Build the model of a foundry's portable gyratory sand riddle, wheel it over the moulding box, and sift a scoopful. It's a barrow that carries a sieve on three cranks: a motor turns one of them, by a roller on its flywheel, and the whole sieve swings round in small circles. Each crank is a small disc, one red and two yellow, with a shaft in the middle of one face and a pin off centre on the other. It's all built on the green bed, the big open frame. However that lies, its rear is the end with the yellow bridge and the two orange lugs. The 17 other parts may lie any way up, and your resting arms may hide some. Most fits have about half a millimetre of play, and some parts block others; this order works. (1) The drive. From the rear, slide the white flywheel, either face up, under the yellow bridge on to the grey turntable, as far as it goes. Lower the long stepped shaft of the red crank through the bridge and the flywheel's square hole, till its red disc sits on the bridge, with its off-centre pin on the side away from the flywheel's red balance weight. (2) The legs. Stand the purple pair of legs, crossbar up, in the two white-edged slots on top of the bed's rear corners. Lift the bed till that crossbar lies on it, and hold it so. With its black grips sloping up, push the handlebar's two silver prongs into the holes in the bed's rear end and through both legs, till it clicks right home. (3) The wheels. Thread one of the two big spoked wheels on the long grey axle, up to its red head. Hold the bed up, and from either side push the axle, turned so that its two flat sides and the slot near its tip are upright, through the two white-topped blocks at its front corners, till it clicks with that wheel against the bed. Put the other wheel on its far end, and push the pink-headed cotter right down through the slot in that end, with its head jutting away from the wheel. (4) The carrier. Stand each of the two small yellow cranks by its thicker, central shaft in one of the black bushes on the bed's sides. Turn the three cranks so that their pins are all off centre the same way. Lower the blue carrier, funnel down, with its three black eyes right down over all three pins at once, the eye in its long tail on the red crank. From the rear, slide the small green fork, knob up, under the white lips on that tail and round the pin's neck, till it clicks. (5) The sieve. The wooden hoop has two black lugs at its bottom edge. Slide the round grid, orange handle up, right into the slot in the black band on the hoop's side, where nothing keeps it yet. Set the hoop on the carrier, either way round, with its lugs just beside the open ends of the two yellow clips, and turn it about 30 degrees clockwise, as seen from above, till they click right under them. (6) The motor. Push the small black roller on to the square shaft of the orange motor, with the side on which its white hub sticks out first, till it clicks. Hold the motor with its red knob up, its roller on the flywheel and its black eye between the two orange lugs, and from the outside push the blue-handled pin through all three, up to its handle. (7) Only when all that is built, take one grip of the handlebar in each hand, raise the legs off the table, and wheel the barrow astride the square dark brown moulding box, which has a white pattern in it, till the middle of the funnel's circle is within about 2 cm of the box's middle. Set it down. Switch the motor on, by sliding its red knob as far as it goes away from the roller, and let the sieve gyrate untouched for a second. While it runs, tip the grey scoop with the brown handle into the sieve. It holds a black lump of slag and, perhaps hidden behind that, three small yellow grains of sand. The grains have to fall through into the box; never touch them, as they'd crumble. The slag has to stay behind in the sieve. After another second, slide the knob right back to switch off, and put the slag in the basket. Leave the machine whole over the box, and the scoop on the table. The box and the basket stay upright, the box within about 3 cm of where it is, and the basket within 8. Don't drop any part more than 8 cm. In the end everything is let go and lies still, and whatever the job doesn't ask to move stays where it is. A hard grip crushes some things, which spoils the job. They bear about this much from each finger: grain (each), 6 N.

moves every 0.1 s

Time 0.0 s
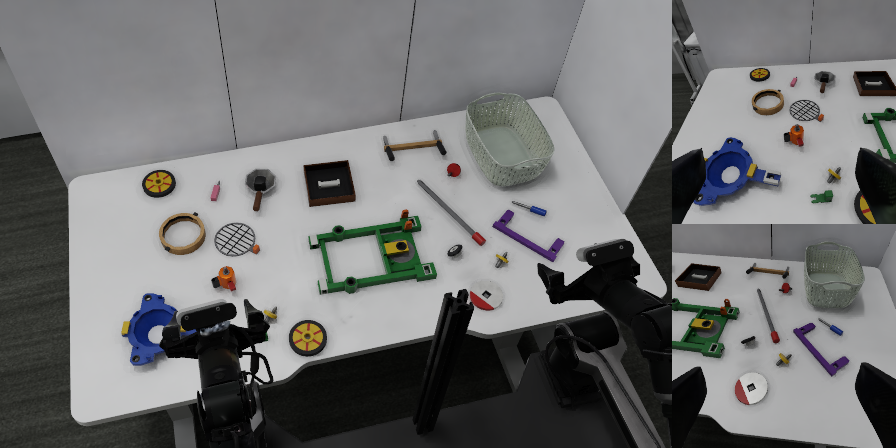C555 R596748408471549583594498534100 L449744382477545586597507522100

R493495506497494496492
R486490513494488492492
R479486520492483489488
R474484524493481489492
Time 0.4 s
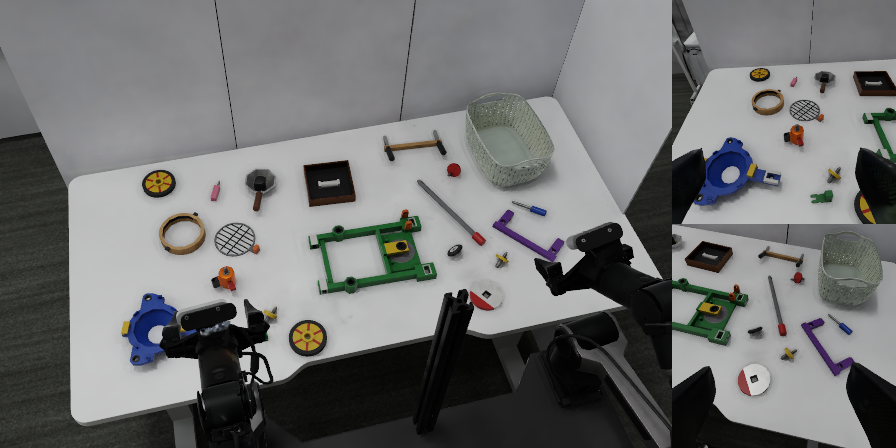C555 R592746411467559574589493546086 L449744382477545586597507522100

R471485526494481489489
R469488527494481490492
R466492528494480490488
R463495529494480490491
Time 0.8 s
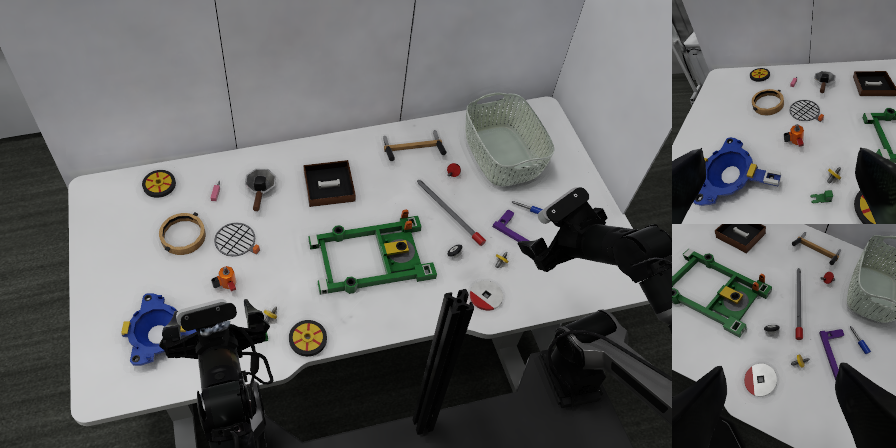C555 R582744419461570559575488565071 L449744382477545586597507522100

R461499529495480491488
R460503528495481491492
R471502521498486494500
R470505519498487495492
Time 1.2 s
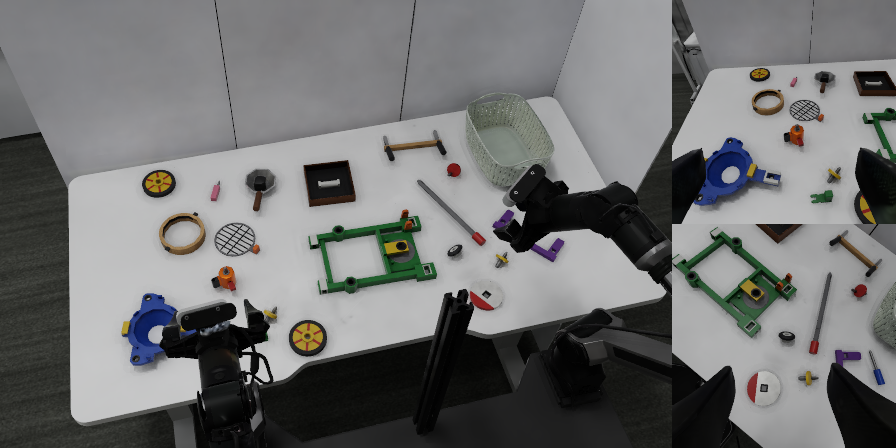C555 R572746426458578546560486579059 L449744382477545586597507522100

R466508519497486494492
R468508518497487495500
R467511517497487495492
R465514516497486495492
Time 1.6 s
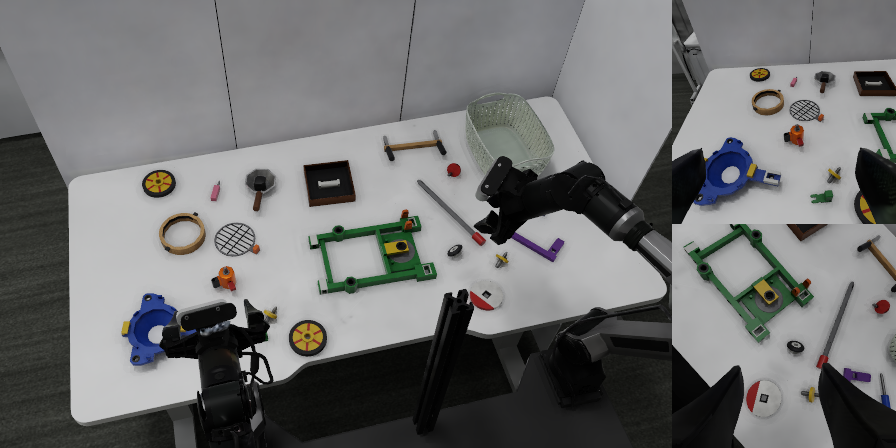C555 R562750431459584535546486588048 L449744382477545586597507522100

R465515515498486495500
R465518513498486495492
R464522512497486495492
R464521512497487496500
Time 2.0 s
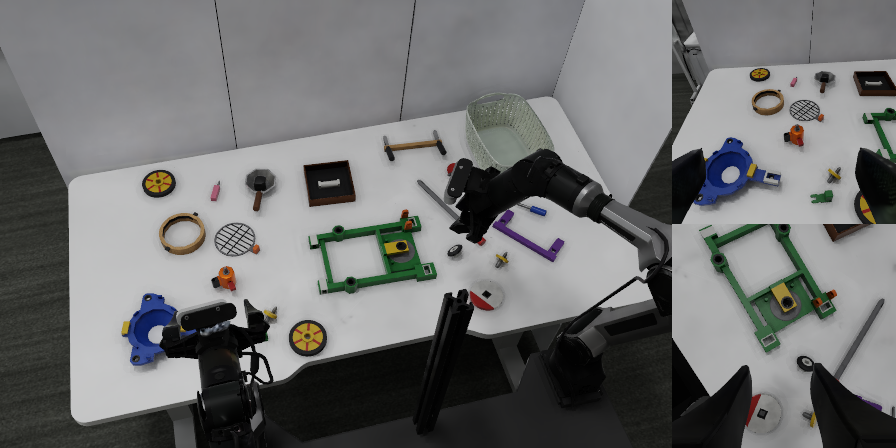C555 R552758435461589524531488594039 L449744382477545586597507522100

R464523510497487496500
R464526508497487496500
R463528506497486495500
R474519505499491497500
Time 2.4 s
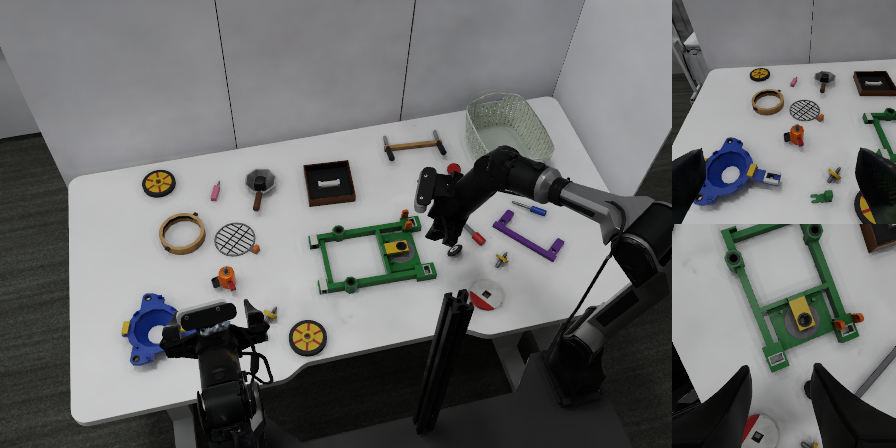C555 R542767436465593513516492598039 L449744382477545586597507522100

R475520503499491498500
R473524502498490498500
R469530502497488497500
R477522502498491498500
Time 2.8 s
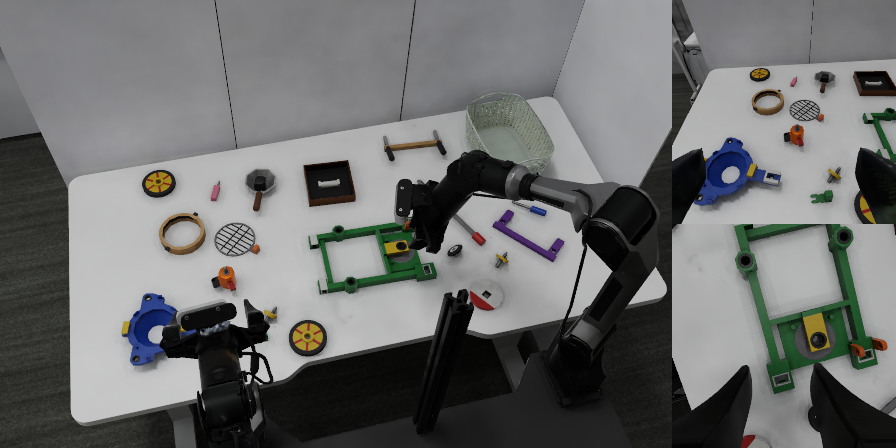C555 R534776436468595506504495600039 L449744382477545586597507522100

R478523500499491498500
R476526498499491497500
R473530497498490497500
R479524498498492498500
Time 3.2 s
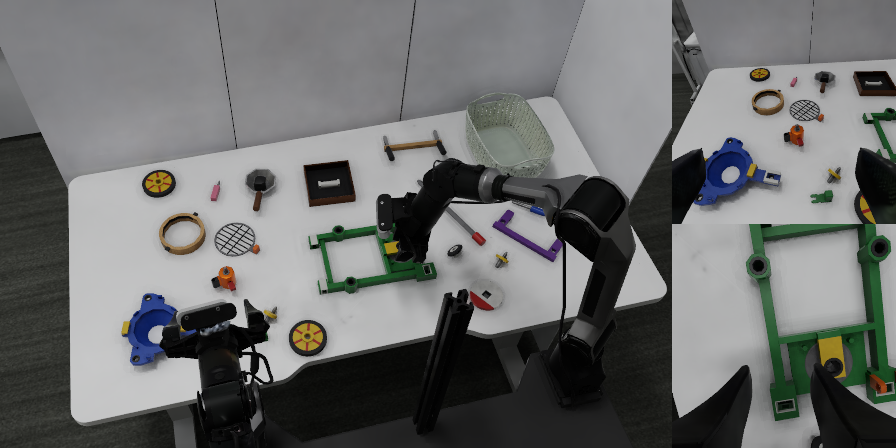C555 R528784435472596500494498600039 L449744382477545586597507522100

R483520498499493499500
R485518498499494499500
R485517498499495499500
R487516498499495500500
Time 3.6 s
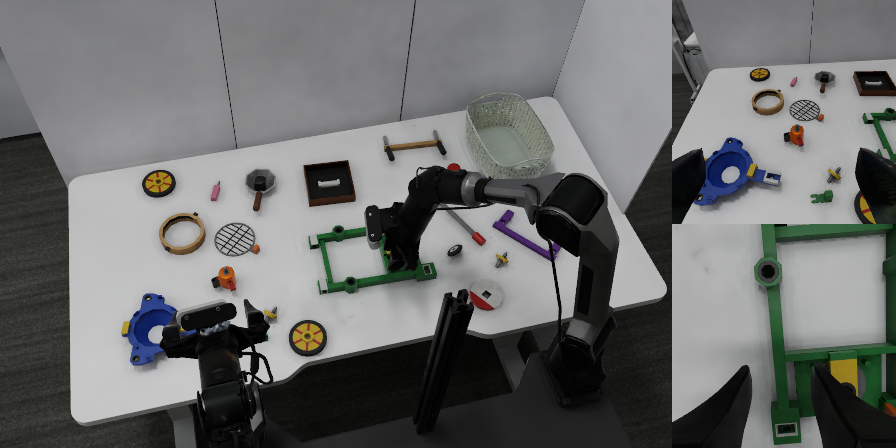C555 R525791434475597497487500599039 L449744382477545586597507522100

R489513498500496500500
R490510499500497500500
R490508499500497500500
R491508500
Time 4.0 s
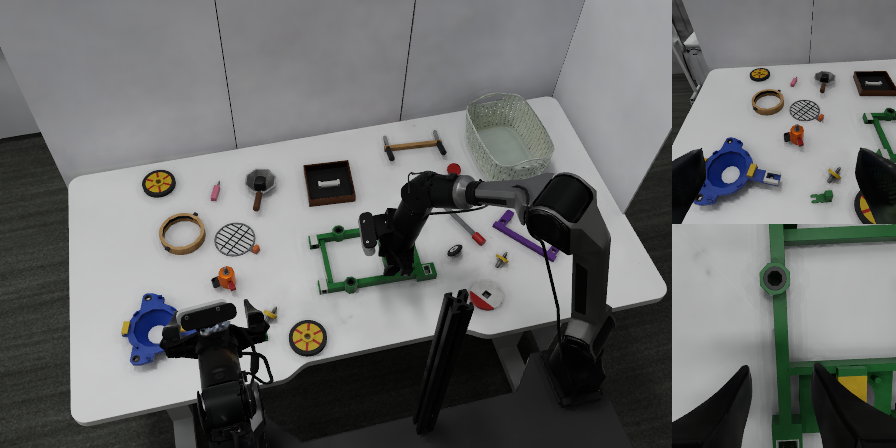C555 R523794432476597495484501599039 L449744382477545586597507522100

R492509500500497500500
R492509500
R493506500
R494503501
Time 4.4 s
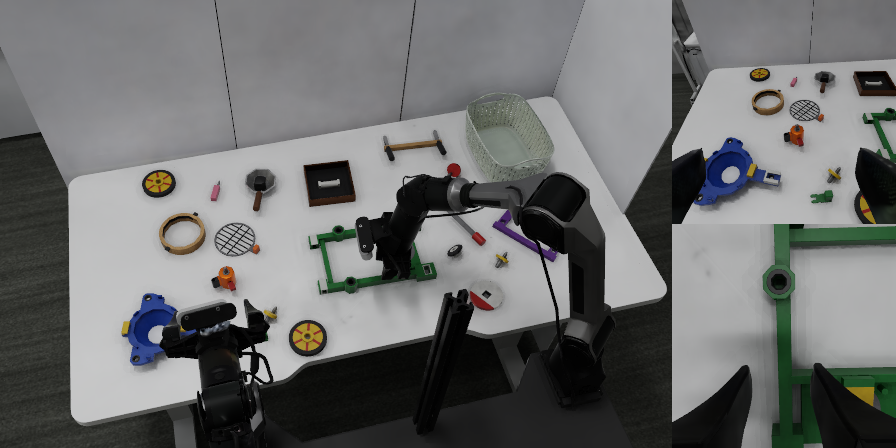C555 R522796432478597494482502598039 L449744382477545586597507522100

R495502502
R495501502
R496501502
R496501502
R497501501
R498501500
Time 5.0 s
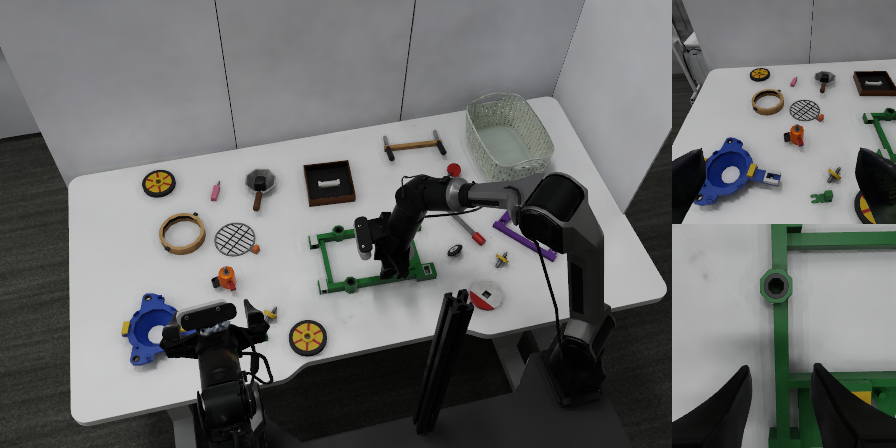C555 R521796432477597494481501598039 L449744382477545586597507522100

hold
hold
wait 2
R495510499500499501500
R490520498500498502500
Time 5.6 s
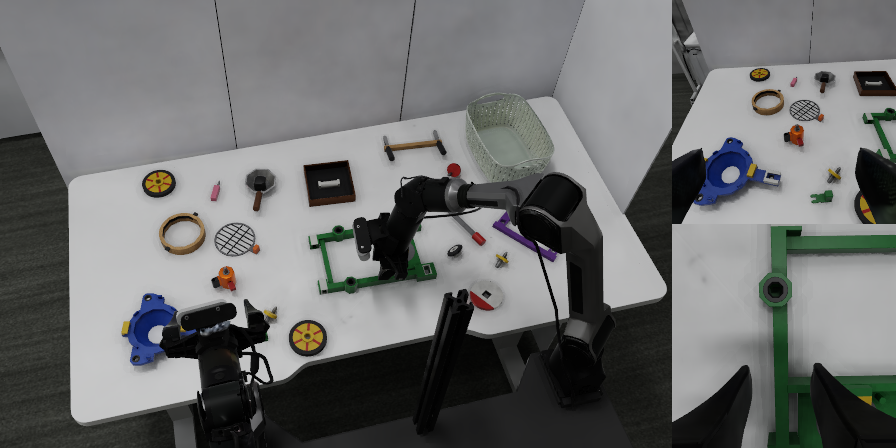C555 R520798432476597494481501598039 L449744382477545586597507522100

R489525497
R491526497
R495521497
R498517498
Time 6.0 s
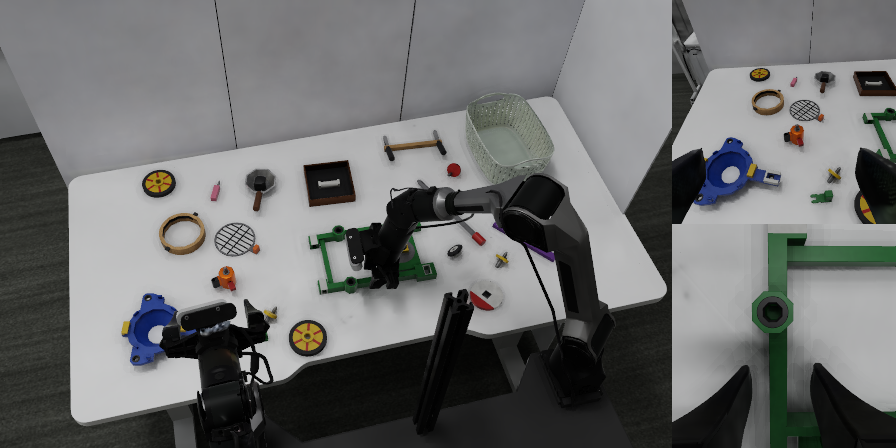C555 R516805432474596494480500598039 L449744382477545586597507522100

R500513498
R501510498
R502507497
R503504497
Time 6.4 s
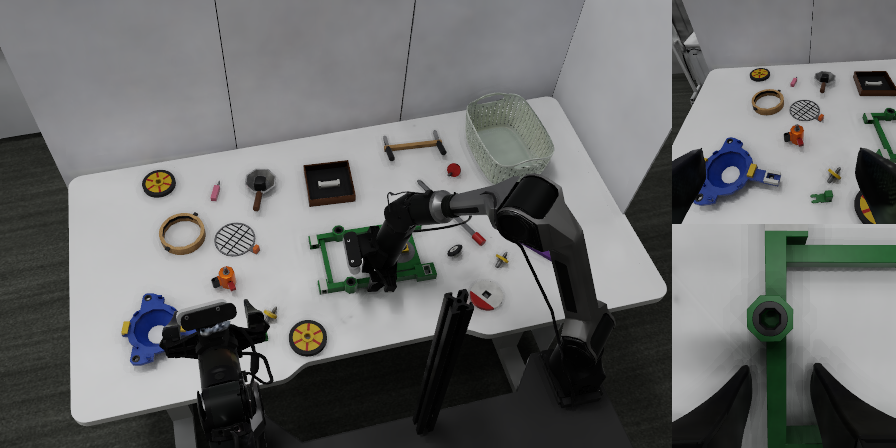C555 R515808432474596495480500598039 L449744382477545586597507522100

R503503498
R504503498
R504503497
R504503498
R503502498
R502502498499500500492
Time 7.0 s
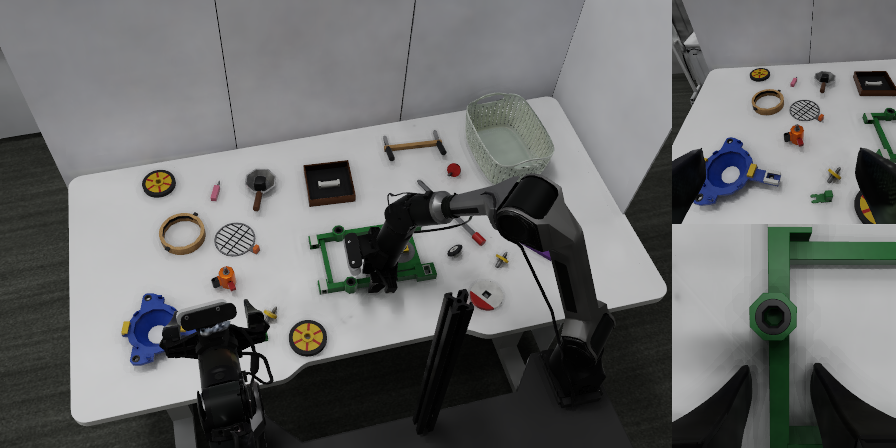C555 R516808431474596494480501598037 L449745382477545586597507522100

R502501499499500500492
hold
hold
hold
hold
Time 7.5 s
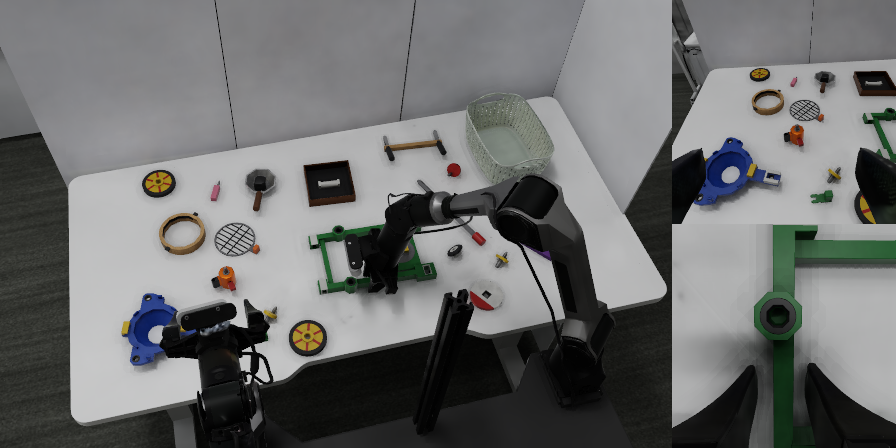C555 R516808431474596493479501598031 L449745382477545586597507522100

R500500500500500500469
R500500500500500500469
R500500500500500500485
R500500500500500500489
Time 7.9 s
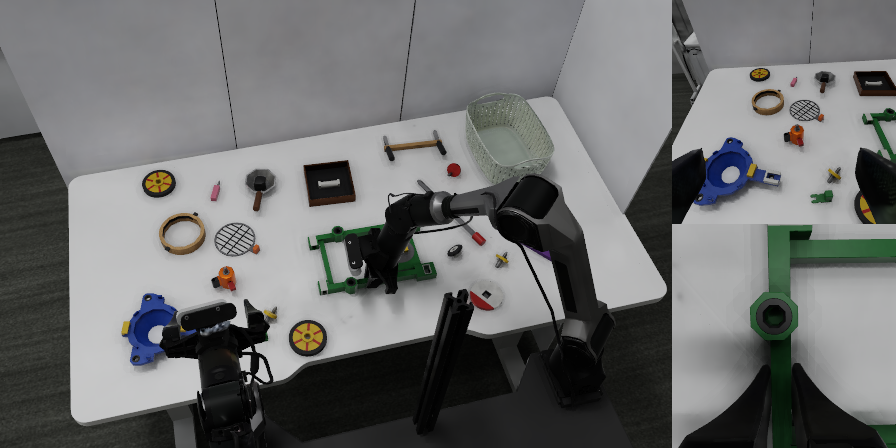C555 R516808431474596494480501598012 L449745382477545586597507522100

R500500500500500500489
R500500499500500500489
R501491500
R501483500
R501475500
R499468501
R497472503
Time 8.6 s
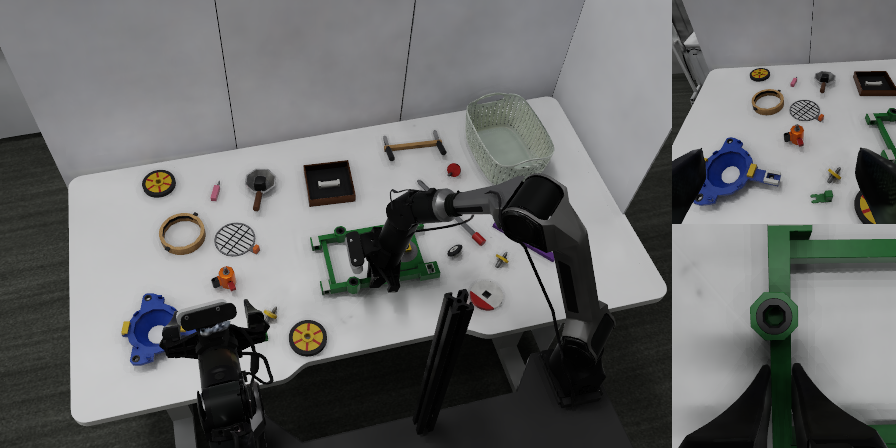C555 R517805430476597491480504598012 L449745382477545586597507522100

R495478506503500502490
R496485506503500502490
R496487506503500502490
R495487506503500502490
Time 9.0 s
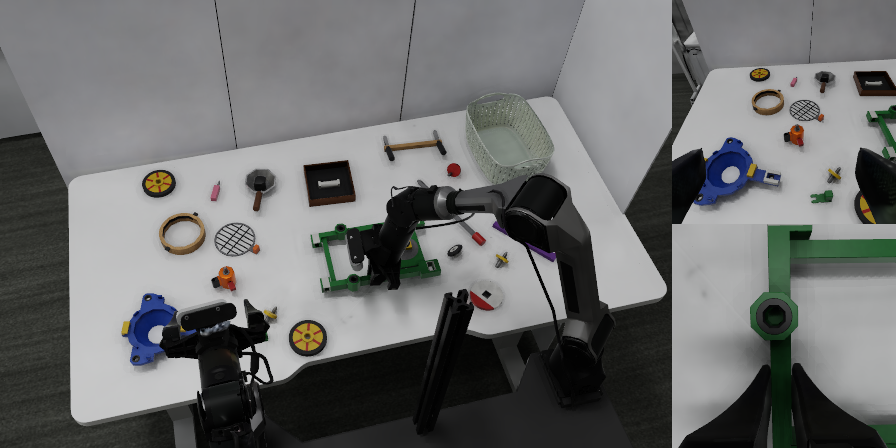C555 R517803430476597491481504598012 L449745382477545586597507522100

R495487506503500502490
R496489505
R498493502
R499497500
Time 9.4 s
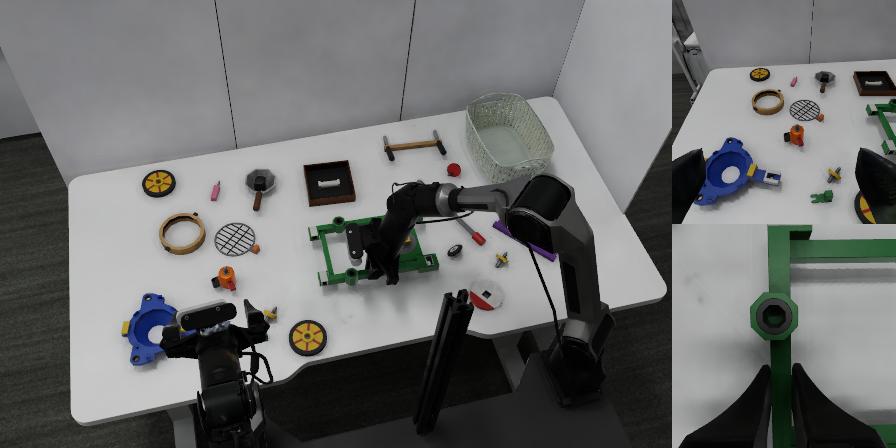C555 R516800431474596494481501598012 L449745382477545586597507522100

hold
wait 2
R499492500
R499484501500501500490
R498484502500505500490
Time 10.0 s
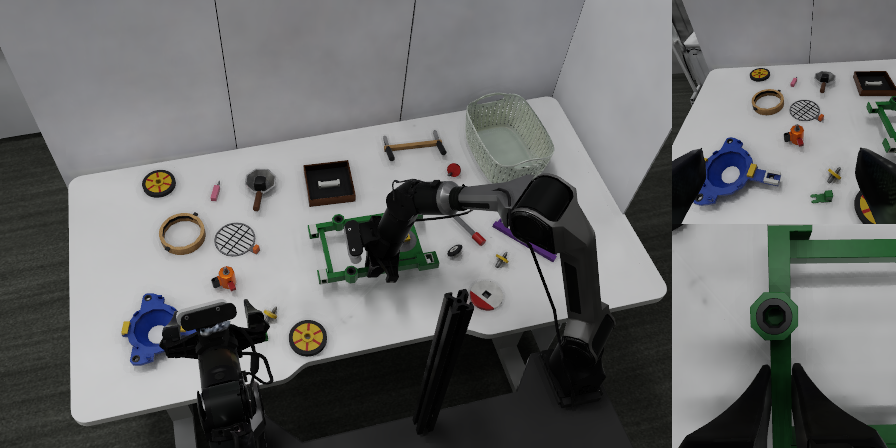C555 R516797431474596494481501598012 L449745382477545586597507522100

R496488503500509500490
R494494504499515500490
R492496506499519500490
R490497507499522501490
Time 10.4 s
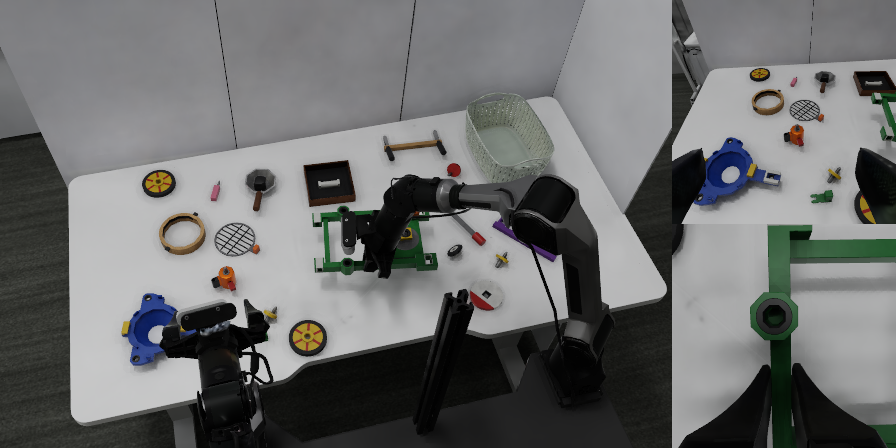C555 R514794433474597498498502600012 L449745382477545586597507522100

R489498508500523501490
R488501509500524501490
R487502510500525501490
R486504511500526501490
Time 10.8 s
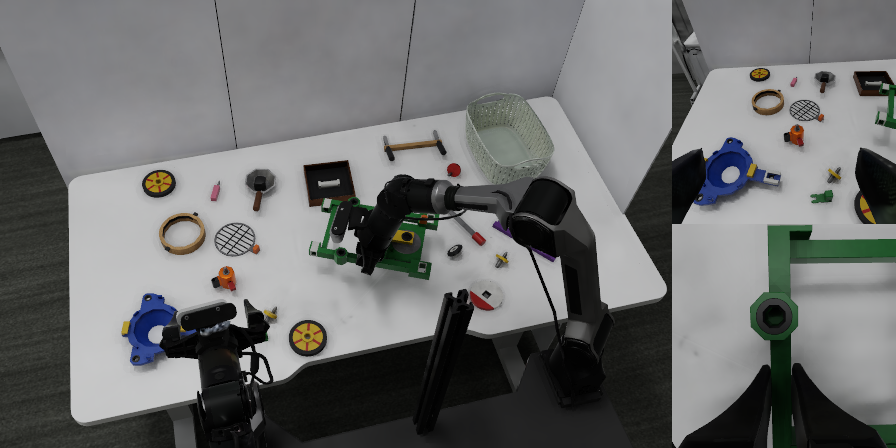C555 R510792435474597505525502597012 L449745382477545586597507522100

R486506511500526500490
R487506510500525500490
R488506510500525500490
R489507509499525500490
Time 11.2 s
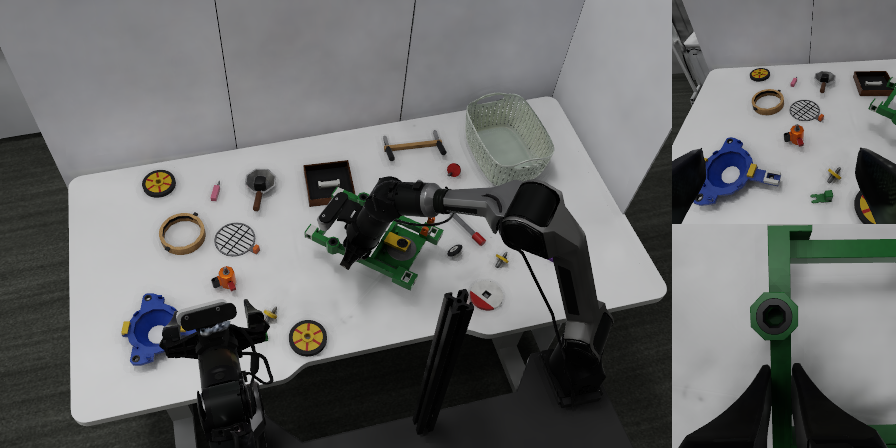C555 R505792438476596513552501586012 L449745382477545586597507522100

R490508508499525499490
R491509508499525499490
R492509507499525499490
R492511507499525499490
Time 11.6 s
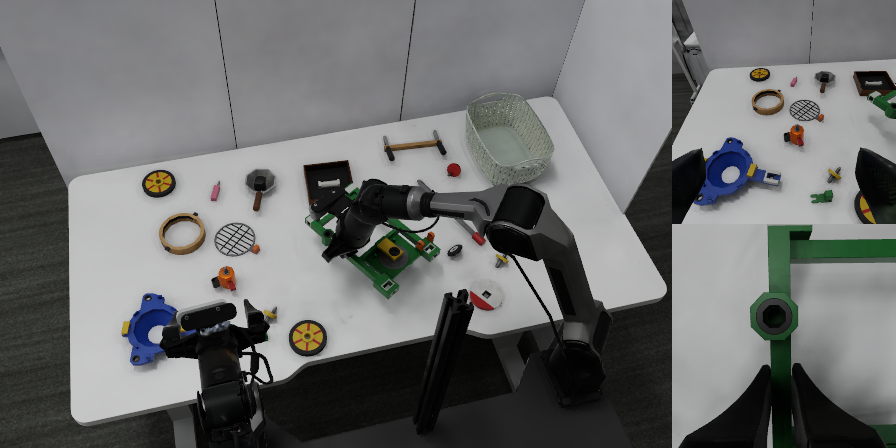C555 R501793441480596519574502567012 L449745382477545586597507522100

R492512508498524498490
R493513507499522498490
R495514506499520498490
R497516505499516498490
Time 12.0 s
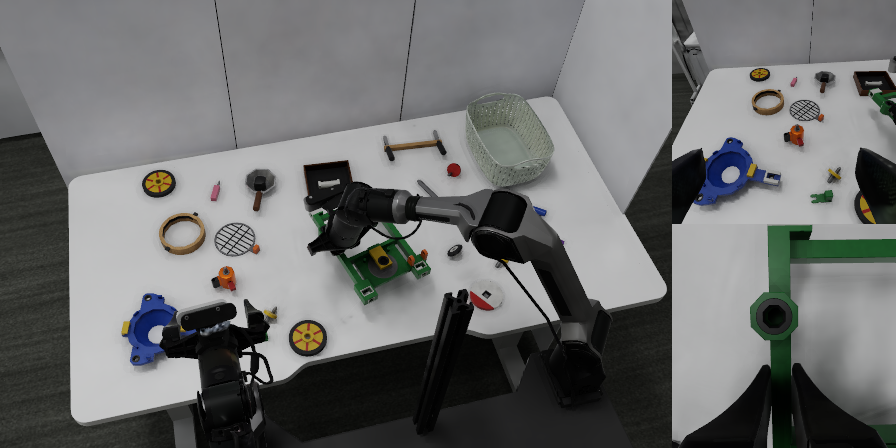C555 R498795443485596523588502547012 L449745382477545586597507522100

R499517504499513498490
R501523502499508497490
R502526501499504497490
R503526500
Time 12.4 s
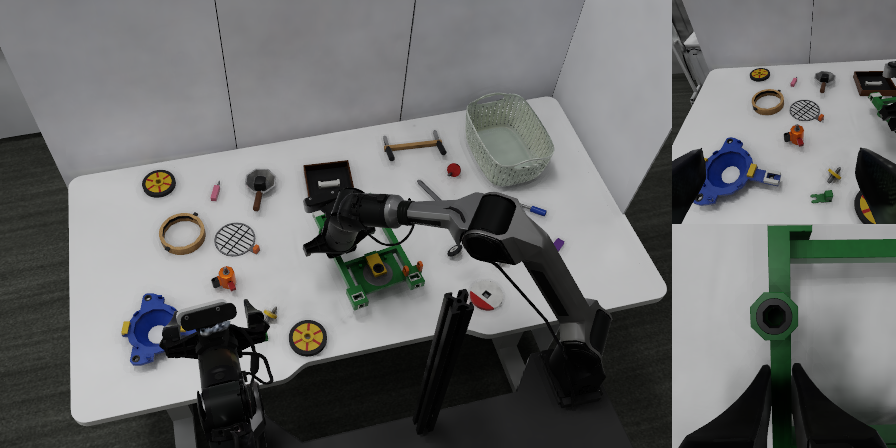C555 R498800444488596524592502538012 L449745382477545586597507522100

R502524500
R502520500
R502519500
R503519500
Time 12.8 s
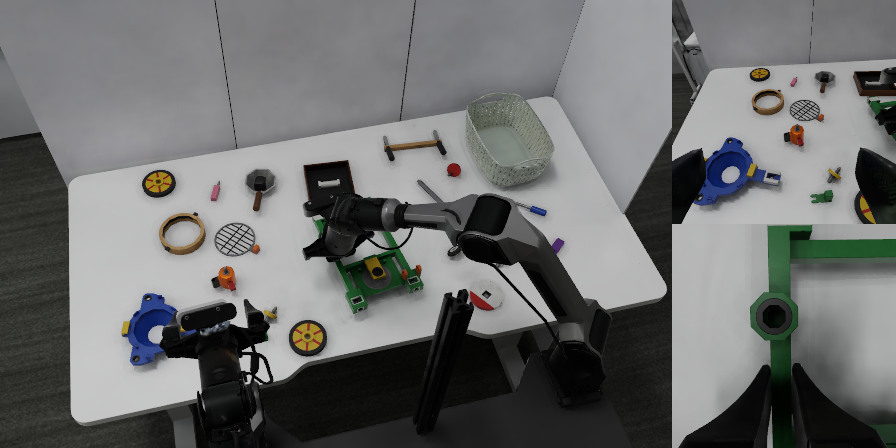C555 R497803444488596524592502538012 L449745382477545586597507522100

R503520500
R504518500
R504517500
R504518500
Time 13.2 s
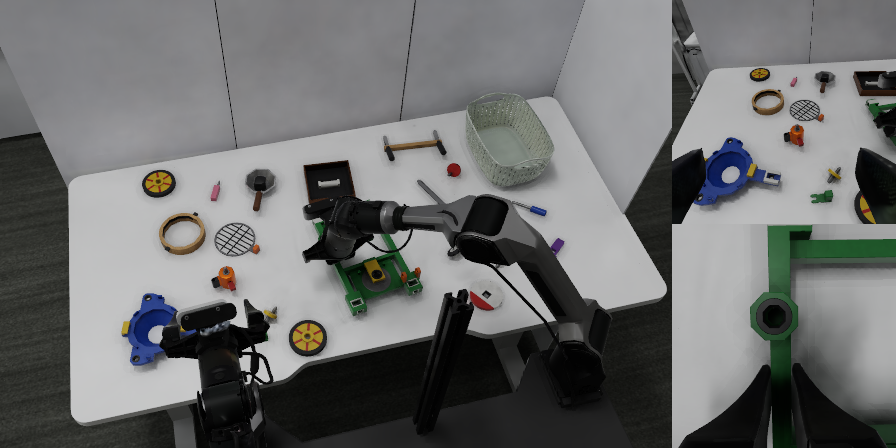C555 R497805444488596524592502538012 L449745382477545586597507522100

R504516500
R505514500
R505512500
R505511500
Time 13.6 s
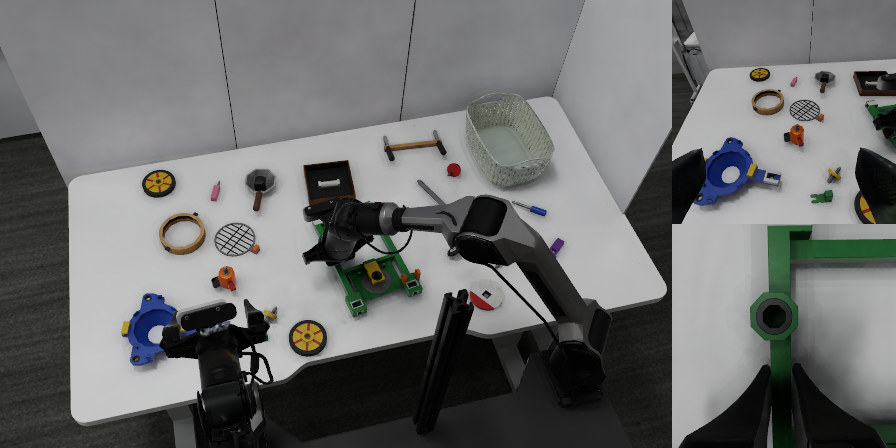C555 R497806444488596524592502538012 L449745382477545586597507522100

R504511500
R504511500
R504509500
R503506501
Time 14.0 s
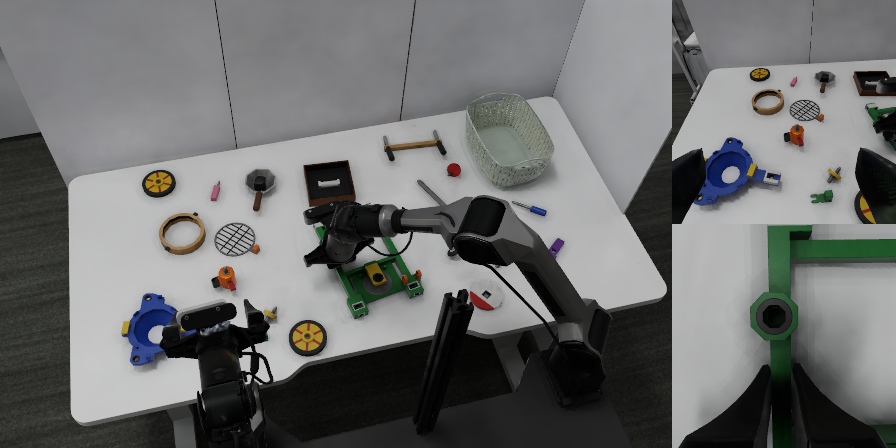C555 R498808444489596524592501539012 L449745382477545586597507522100

R502503501
R501502500
R501502500
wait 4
R500501500500501500520
R501501500500501500520
R500501500500500500514
